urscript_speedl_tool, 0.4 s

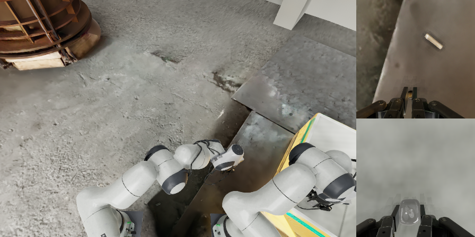R 857 1276 252, 0 100 -4, 55 -3 -84, 34. L 328 1302 457, -2 100 0, 96 2 -29, 10. Camera 1353, 2 82 57, 100 -2 0

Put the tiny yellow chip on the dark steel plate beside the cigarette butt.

speedl(in_tool([0.000, 0.003, 0.000, 0.01, 0.01, 0.00]), a=5) # right
rq_move(255) # right
speedl(in_tool([0.000, 0.002, 0.002, -0.01, 0.00, 0.00]), a=5) # left
rq_move(253) # left
